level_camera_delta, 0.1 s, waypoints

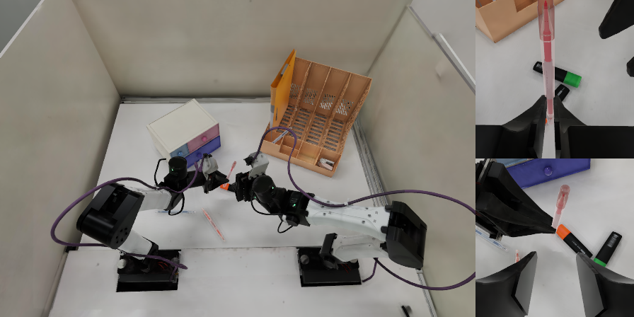R 20 789 393, -52 40 75, 85 21 48, 45. L -33 851 438, 93 19 30, 31 -4 -95, 10. Camera 969, 1 85 52, 100 -1 0

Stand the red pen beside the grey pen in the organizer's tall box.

R498484509504505509501 L508488495505504496490
